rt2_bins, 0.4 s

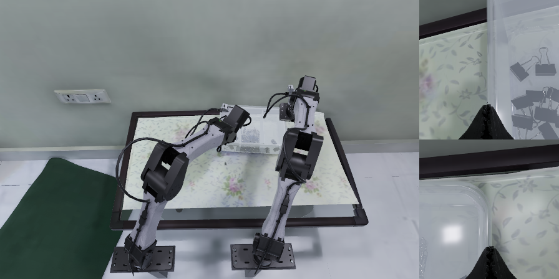R 519 -356 102, 45 1 -89, -9 -99 -6, 2. L 463 -73 102, 67 12 -73, -11 -96 -26, 2. Camera -153 -37 938, 56 0 -83, -2 -100 -2

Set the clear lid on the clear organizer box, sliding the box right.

0 128 119 128 128 128 128 255 129 118 128 127 127 127 255
